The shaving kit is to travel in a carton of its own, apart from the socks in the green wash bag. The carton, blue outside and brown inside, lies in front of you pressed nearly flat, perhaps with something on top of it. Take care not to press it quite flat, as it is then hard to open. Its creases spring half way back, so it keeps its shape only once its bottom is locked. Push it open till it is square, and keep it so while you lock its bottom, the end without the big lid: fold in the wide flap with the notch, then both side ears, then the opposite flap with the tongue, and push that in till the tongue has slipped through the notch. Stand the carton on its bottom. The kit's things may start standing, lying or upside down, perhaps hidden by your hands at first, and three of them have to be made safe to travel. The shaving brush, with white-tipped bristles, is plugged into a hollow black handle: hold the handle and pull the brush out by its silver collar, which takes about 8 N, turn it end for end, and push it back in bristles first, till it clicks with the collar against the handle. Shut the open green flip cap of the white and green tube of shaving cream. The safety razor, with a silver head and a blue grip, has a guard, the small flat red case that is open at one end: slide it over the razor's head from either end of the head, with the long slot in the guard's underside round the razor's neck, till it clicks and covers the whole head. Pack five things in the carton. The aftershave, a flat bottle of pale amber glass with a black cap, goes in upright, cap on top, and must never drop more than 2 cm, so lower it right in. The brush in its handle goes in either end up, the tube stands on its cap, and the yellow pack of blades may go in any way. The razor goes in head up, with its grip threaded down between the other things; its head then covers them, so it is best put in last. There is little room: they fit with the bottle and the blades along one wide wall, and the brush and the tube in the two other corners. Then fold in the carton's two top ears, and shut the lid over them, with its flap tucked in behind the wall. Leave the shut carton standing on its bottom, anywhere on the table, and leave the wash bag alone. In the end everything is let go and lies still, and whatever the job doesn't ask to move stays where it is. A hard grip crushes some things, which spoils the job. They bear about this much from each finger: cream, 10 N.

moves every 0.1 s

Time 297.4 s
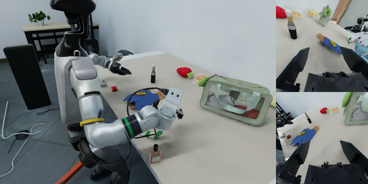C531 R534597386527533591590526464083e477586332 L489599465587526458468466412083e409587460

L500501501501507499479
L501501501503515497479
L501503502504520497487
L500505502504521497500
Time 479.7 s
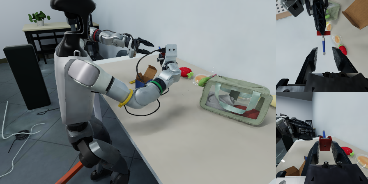C531 R532562447487483598599502514029e503578370 L522559454595527487478593531039e432543476

L501522507504501510500
L501521505504502510500
L500521505504502510500
L499521506503502510500
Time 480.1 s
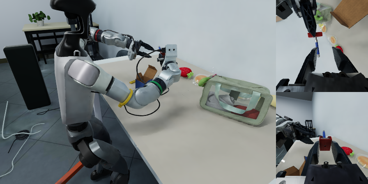C531 R532562447487483598599502514029e503578370 L522564455592537486470588536039e433543476

L499521506504502510500
R498498496499498493490 L499521506504502510500
R497497492497494486490 L498521506504502510500
R496496488496492479490 L497521507504501510500
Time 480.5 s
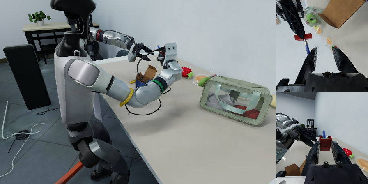C531 R531560445480484597598493519029e504576370 L522570457587546485463583541039e434544476

R497498487495492477490 L497521508504501510500
R497499487496492477490 L497521508504501510500
R497499487496492477490 L496520508504501510500
R497500487495492478490 L495520508504501510500
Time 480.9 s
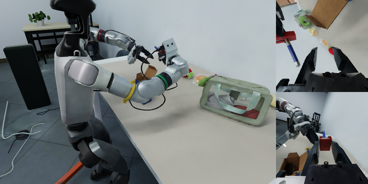C531 R529557441467495594590468530029e507571370 L521576459582555486456577546039e436544476

R497500487495492478490 L495520508504501510500
R497501488495492478490 L494520508504501510500
R497502488495492477490 L494519509504501510500
R497502488494492477490 L493519509504501510500
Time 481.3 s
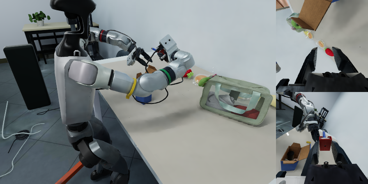C531 R527556437457509590575448541029e508565371 L519581461576564487450570551039e437544476

R497502488494492477490 L493519509504501510500
R497503489494493478490 L492519509504501510500
R497504489494493478490 L492518510504501510500
R495504490494492479490 L491518510504501510500
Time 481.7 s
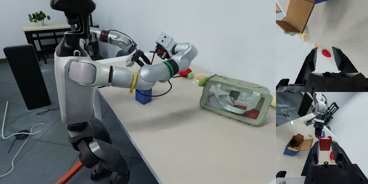C531 R525555433453527584553432551029e510558372 L517586463569572489445562556039e438544476

R494504491494492479490 L491518510504501510500
R494506492494492480490 L490517510504501510500
R495505492494492480490 L490517510504500510500
R494505492494492479490 L489517510504500510500
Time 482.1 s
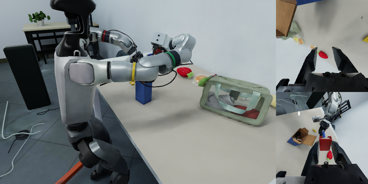C531 R522555431454545577528425560029e510550370 L514591466561579492440553560039e439544476

R495505492494493479490 L489517510504500510500
R495505492494493479490 L489516511504501510500
R496504493493494478490 L488515511504501510500
R495504494493494478490 L488515511504500510500
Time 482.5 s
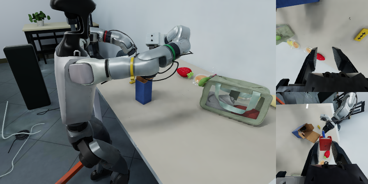C531 R518556428460561568502426567029e509544368 L511595469553585495436544564039e440544476

R495504494493495478490 L487515511504500510500
R495505494493495478490e494478489 L487515511504500510500
R495506495493495477490e493476489 L487514511504500510500
R495509495492495478490 L487514511504500510500
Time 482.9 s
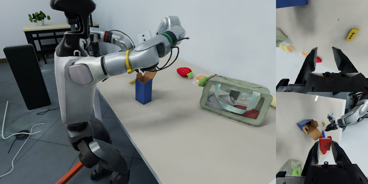C531 R515556427473575561476434571029e507537364 L508599473544590499433534566039e441544476

R495512495491496479490 L486514511504501510500
R495509497491497479490 L485513512504501510500
R495507498492497478490 L485512512504500510500
R495507500492497478490 L485512512505500510500
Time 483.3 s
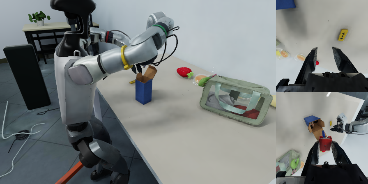C531 R510559425489586551455450574029e505532362 L504603476535594503432524569039e442545475

R495507500492498478490 L485512511505500510500
R494508502492499478490 L484512512504500510500
R494508502492499478490 L484512512504500510500
R495508503493500479490 L485511511504500509500
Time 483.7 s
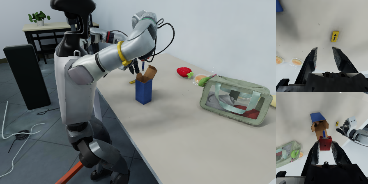C531 R506562425509591541440472575029e503527362 L499606479526596507431513571039e443545475

R497506503494500482490 L486510510504500509500
R499505503495501485490 L488508509503500507500
R503502503497502491490 L491506506502500505500
R503501503498502492490 L492506505501499505500
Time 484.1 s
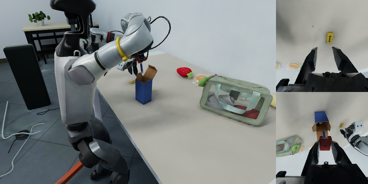C531 R503564426522591535435487575029e501524364 L497607481521597510431507572039e444545475

R503501503498502491490e494490505 L492506506502499505500
R501501503498501489490e492488506 L491507507502499506500
R501503503498501489490 L490507507502500506500
R503503503498502493490 L492506506502499505500
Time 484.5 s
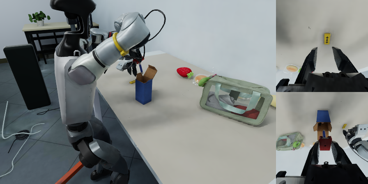C531 R500565426532589532432497574029e499521366 L495609483517598512431503573039e445545475

R505501503500502496490 L493504504501499503500
R508498503501503498490 L495503502
R508497503502503498490 L496503502
R508497503502503499490 L496503502
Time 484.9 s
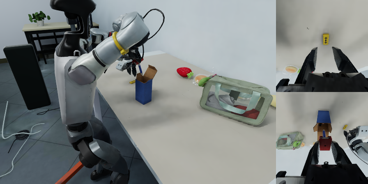C531 R500566426533589531432500574029e499521367 L495609483516598512432502573039e445545475

R508496503502503499490 L496503502
R506497503502502499490 L497502502
R504499502 L498502501
hold
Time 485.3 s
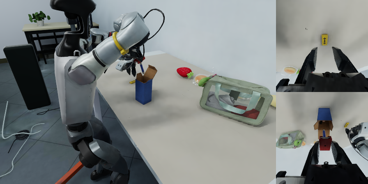C531 R502565427535588532434500575029e499521367 L494610484515598513431501572039e445545475

hold
hold
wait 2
R501506501498500502490
R503512503497500504490
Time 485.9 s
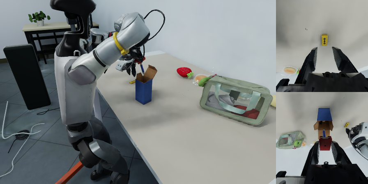C531 R502566427534589531434499575029e499522368 L494610484514598513431501572039e445546475

R504516503495500506490
R505517503495501506490
R505517503495500506490
R504516503495500505490
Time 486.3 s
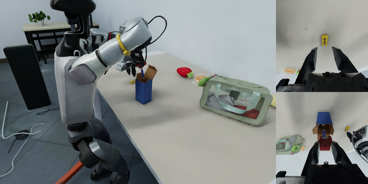C531 R504572428528593525435499576029e501524372 L494610484514598513431501572039e445546475

R505516502495500505490
R504516503495500505490
R505516502495500505490
R504516503495500505490
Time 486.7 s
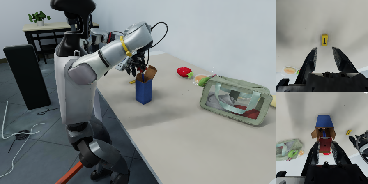C531 R505578430522596520435499576029e502528376 L494610484514598513431501572039e445546475

R504515502496500505490
R503515502496500505490
R503516501496500504490
R503517501496499504490
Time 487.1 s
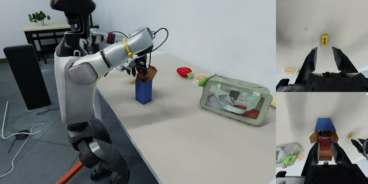C531 R506584430516598515436499577029e503531379 L494610484514598513431501572039e445546475

R503518501497499503490
R502518501498499503490
R501512500
R501510500499499501490
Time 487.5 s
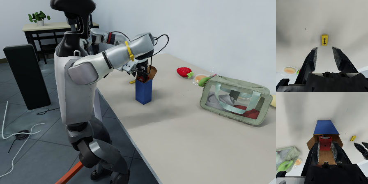C531 R507590431512598512436498576029e504535381 L494610484514598513431501572039e445546475

R501509501499499501490
R500510501
R500506500499500501490
R500505500
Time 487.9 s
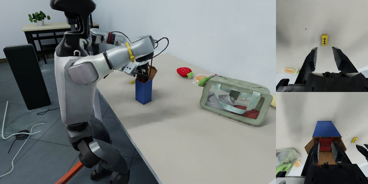C531 R507593431511599511436499577029e505537382 L494610484514598513431501572039e445546475

R500506500499499501490
R499507500
R500507500499499501490
R499505500
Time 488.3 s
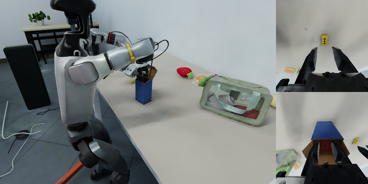C531 R508596431510599511436498577030e505539383 L494610484514598513431501572039e445546475

R499503500
hold
R499499499499499500514
R499499499499499500508
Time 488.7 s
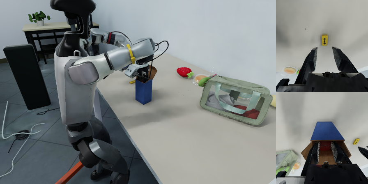C531 R508597432510599510436498577034e505539384 L494610484514598513431501572039e445546475

R499499499499499500506
hold
hold
hold
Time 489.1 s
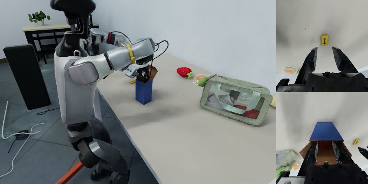C531 R508597431510599510435499576037e505539384 L494610484514598513431501572039e445546475

hold
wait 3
R499493500501500500500 L501512502
R498486499502500499500 L503524504500499500500
R498480499502500498500 L504526505
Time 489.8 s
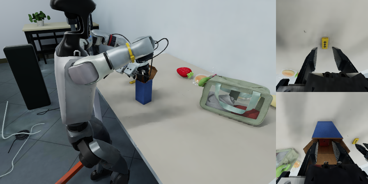C531 R508594431512599510435500576037e504537383 L494615484513598512430501572039e446548475

R497478499503500498500 L504520506
R496475499504500498500 L504516506
R496474499504501497500 L504516505
R496481500503500498500 L503511504
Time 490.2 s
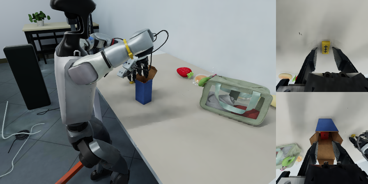C531 R507585430516598514435500576037e504532380 L495621485514598512430501571039e448551474

R497491500 L501505504
R499497500 L501501503
L500500502501500500461
L500500501501500500461
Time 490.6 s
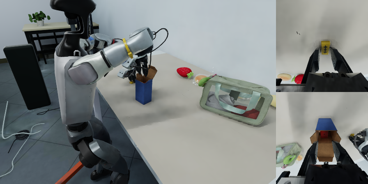C531 R507584430516598514435500576037e503531379 L495622485514598513430501571023e449552474

L500500501500500500475
L499500501500500501482
L499500501500500501482
L500500500501500501482
